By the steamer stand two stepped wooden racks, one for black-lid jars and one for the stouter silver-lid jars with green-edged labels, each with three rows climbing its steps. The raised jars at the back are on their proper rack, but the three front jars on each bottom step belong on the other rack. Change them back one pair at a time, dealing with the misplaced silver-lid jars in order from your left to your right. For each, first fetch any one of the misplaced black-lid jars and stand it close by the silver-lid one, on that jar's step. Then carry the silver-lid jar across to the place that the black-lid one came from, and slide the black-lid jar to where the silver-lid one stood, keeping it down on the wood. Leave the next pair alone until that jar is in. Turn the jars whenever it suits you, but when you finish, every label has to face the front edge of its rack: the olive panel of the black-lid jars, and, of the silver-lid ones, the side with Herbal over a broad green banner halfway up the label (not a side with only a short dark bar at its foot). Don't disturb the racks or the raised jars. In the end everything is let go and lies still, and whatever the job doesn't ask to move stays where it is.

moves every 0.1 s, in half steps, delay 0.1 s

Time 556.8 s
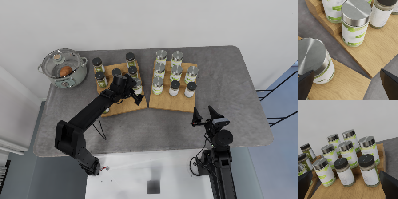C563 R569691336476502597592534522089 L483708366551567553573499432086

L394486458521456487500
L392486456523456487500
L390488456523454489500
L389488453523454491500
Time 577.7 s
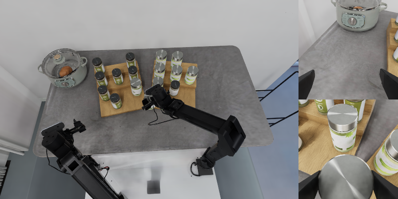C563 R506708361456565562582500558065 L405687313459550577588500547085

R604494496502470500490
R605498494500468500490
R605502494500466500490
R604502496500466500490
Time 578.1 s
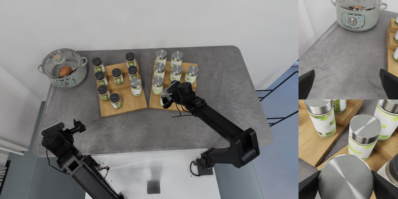C563 R532708364448565555573500569065 L405687313459550577588500547085

R598500504500466502490
R591496513500466502490
R574490528502470504490
R560490538502474506490
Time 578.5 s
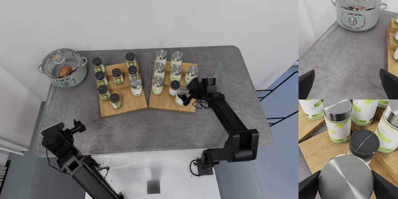C563 R554708370443567548563499577065 L405687313459550577588500547085

R538494536502480506490
R526496532502486506490
R515498525500490508490
R511498521499492510490
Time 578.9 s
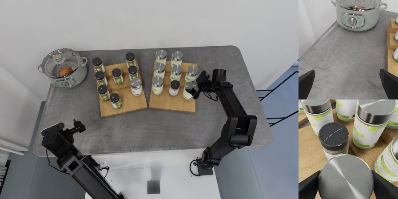C563 R562709378441567545560498580065 L405687313459550577588500547085

R502506508499492510490
R494512500499492510490
R486510495500492508490
R484510493502492508490
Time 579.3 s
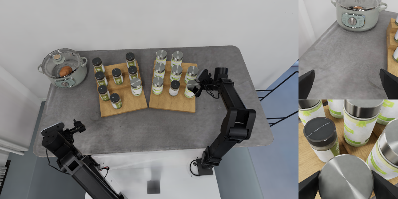C563 R565713382441567545559499581065 L405687313459550577588500547085

R485510489499492510490
R485508489499494510490
R491504489500494508522
R499506490498494508522
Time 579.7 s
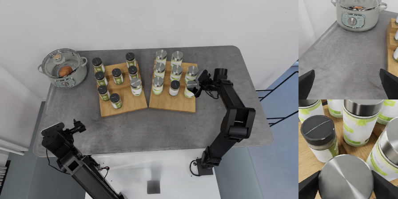C563 R565714383440566545558498581067 L405687313459550577588500547085

R497506490496494506518
R493502488496496506500
R489496487498496506500
R489498487498496508500
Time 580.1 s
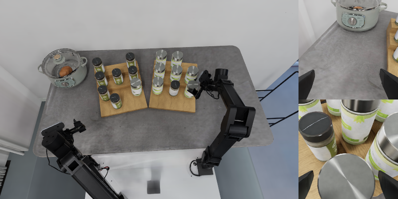C563 R566715383440566545558498581086 L405687313459550577588500547085

R489498487498496508500
R487498485496494508500
R491500487496496506500
R494500492
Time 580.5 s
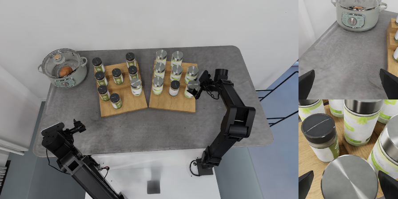C563 R565715382437565543557500582086 L405687313459550577588500547085

R498498496
R498500496
hold
hold
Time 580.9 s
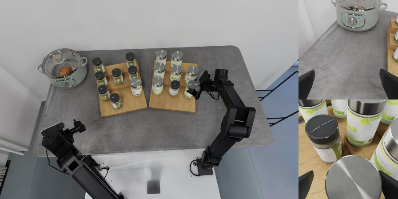C563 R565715381437564543557501582086 L405687313459550577588500547085

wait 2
R502488502
R504474504
R506466504500506498500
R506466502500510498500
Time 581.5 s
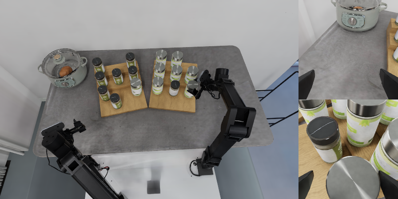C563 R565711381437564543557501582086 L405687313459550577588500547085

R508476502498528496500
R508484502496546496500
R510486503494564496500
R512486505492576496500
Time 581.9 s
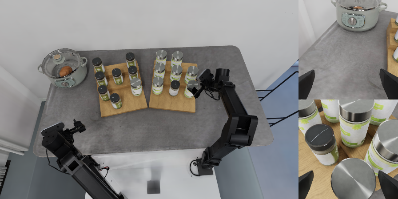C563 R565708380450567555574501567086 L405687313459550577588500547085

R516484505492582496500
R518486503492584498500
R520488499492584500500
R518490497492586500500
